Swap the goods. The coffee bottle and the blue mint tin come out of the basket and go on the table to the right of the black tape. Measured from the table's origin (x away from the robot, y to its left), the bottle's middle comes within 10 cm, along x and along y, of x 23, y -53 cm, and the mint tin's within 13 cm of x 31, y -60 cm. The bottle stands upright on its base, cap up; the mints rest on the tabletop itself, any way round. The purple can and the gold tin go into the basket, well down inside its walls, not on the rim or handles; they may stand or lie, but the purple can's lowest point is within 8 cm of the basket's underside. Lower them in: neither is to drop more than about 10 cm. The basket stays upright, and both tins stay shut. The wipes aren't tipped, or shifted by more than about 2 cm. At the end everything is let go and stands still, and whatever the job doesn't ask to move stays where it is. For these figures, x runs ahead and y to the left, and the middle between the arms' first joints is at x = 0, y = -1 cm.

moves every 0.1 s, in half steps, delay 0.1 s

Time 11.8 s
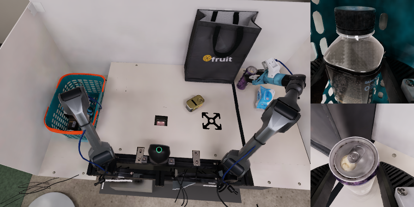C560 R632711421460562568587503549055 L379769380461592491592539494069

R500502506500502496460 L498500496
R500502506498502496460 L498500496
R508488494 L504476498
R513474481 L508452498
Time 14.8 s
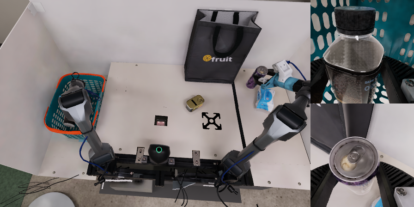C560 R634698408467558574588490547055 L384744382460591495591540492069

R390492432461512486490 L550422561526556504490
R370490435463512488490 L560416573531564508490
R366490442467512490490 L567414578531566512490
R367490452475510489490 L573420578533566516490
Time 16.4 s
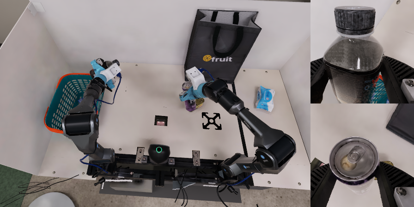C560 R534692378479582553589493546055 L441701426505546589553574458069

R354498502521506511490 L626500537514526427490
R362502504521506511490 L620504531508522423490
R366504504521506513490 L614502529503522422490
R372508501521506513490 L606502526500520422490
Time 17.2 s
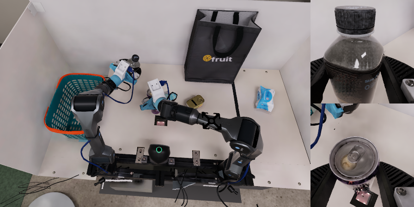C560 R497698375477570567593495537055 L473707434548525584581524446069

R418532503517502513490 L561522511495516446490
R444542503513500509490 L539534508498510462490
R464548504510498505490 L522542505501506478490
R480544505506496502490 L508536504503502488490
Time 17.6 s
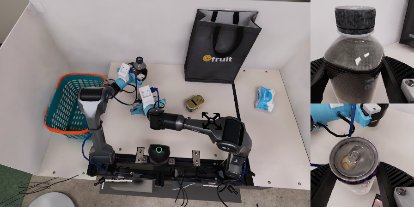C560 R486706375474564572594499534055 L482716435559516579580500441069

R486540505506496500490 L504526502506502492490
R486524503504496500490 L502518500504502494490
R486512503504496500490 L502516500
R488504501504494500529 L500516500498500498525
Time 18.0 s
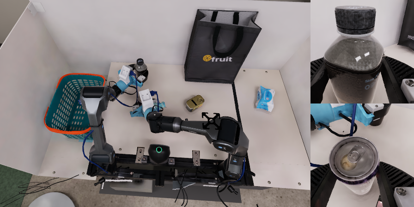C560 R486710375475564573594499533055 L482717436560512579580500440069

R488504501504494498529 L498516500498500498525
R488504503504494498523 L498516500498500498520
R490502503504496498505 L498510500
R490502503504496498500 L498506500
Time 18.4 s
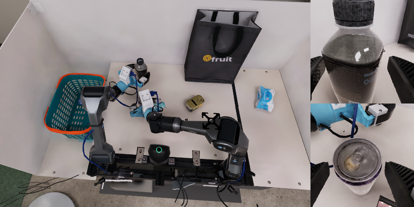C560 R486711375474564572594500534082 L482718436560512579580499440092

R490502503504496498500 L498504500
R488502503504494498500
R497484480504494498500 L481500475
R508466457 L463498452
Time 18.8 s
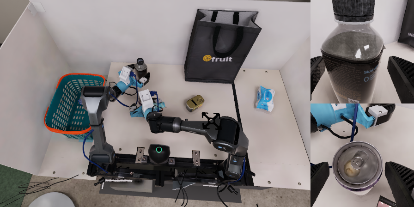C560 R486711375474564572594499534082 L482719435560513579580499440092

R527440440504492492500 L435492418497494510500
R546424435503488484500 L418482395493488522500
R560434466502480472500 L422468396492480535500
R564450496504474462500 L432466406490476543500
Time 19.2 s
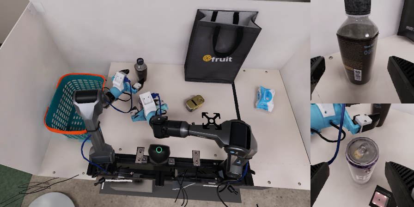C560 R490699365472564571591494541082 L470716421553521582583505445092

R558470529503468456500 L445464419491474547500
R557480549503468456500 L452462429491474545500
R548482567502466462507 L462462434488474541500
R538480574502466466507 L468462434488476539500
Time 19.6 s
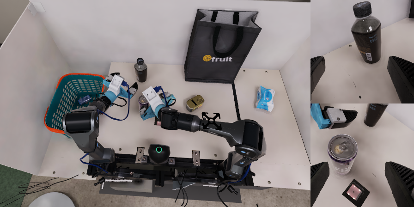C560 R500696371477571567578473556085 L462707409534535587585527456092

R525482583503468476506 L478464431484478531500
R513484587503468484500 L484464429482478527500
R501494594502472494505 L494466426475482517500
R496502596500476498500 L500460428475484511500
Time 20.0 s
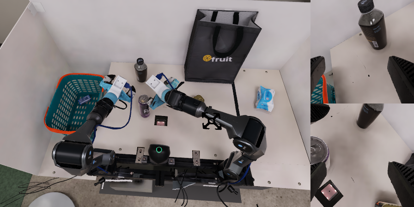C560 R505694383475574563566465566091 L460701399519546587584538462092

R486506603498482508500 L514460425468486500500
R480506609497484514500 L523464419461486492500
R469508618496490528500 L543474407451490485500
R461510622494496536500 L560486396443492479500
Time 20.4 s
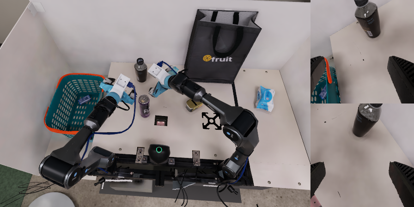C560 R503696402465575557561472574094 L464693385512563577586532460092

R455510619493502545500 L568496396439494477500
R450510611491504547500 L572502398439492479500
R457506591492506543500 L563508416447492485500
R464502572494506536500 L552512433455492489500
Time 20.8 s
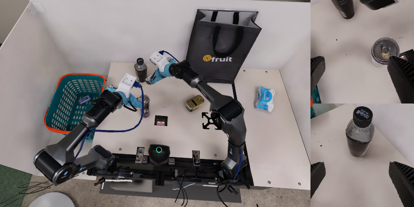C560 R496700419450569552567493574094 L476691369519582553590508456092

R477496545497504522500 L530510462472494494500
R488492529501502512500 L513506481486496497500
R495490516504500506500 L504502494494498498500
R501490512
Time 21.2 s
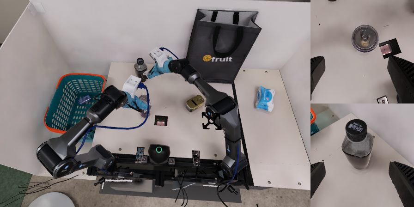C560 R493701423444566551568501573094 L479692364520587544591501457092

R501494512
R503494512
R503494512
R503494512
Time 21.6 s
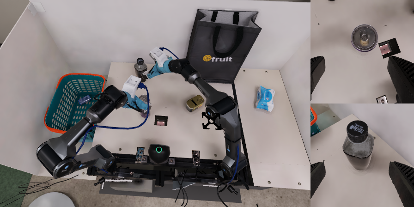C560 R493701423444565551568501573094 L480692364520587544591500458092

R503494512
R503494512
R503494512
R500496508
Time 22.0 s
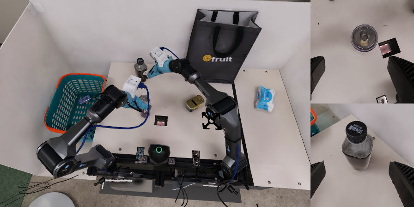C560 R493701424444565552568501573094 L480692364520588544591500458092

R500496506
R500498504
R500498502
hold
R483520511 L515512509498498502500
R467542522 L527524518494500504500
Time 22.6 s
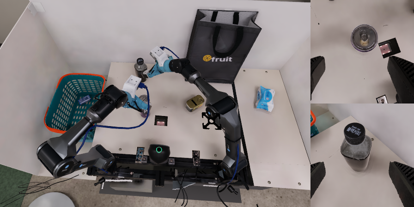C560 R493701425444564552568500573094 L480692364520588543591500458092

R448562537 L534548532494500504500
R436574544 L536564542496502504500
R438564540 L532568542
R444552535 L524570537
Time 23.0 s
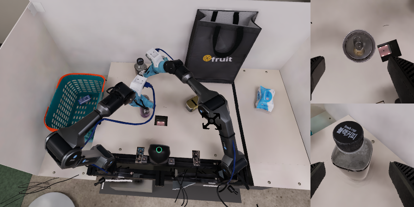C560 R486711432444564553569501572094 L485700369517590539591501458092

R459536526 L514558529
R469528518 L509546525
R478520507 L505532520
R482516501 L503524514
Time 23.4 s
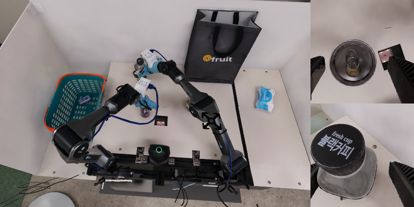C560 R480717438444563553569501572094 L488709373517591538591501458092

R488510497498500498460 L500514508502500500460
R492506492498500498460 L498510504502500500460
R494504492498500496460 L498506504502500500460
R494502492500498496460 L496506504502500500460
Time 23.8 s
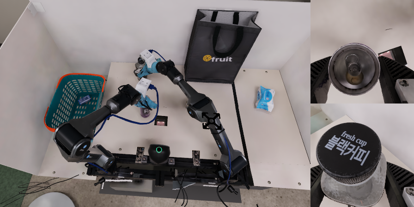C560 R479719439444563553569501572068 L488711374517591539591500458058

R494502492500498496460 L496506502502500500460
R496502492500498498460 L498506502502500500460
R496502492 L498506502502500500460
R496480492 L498484502
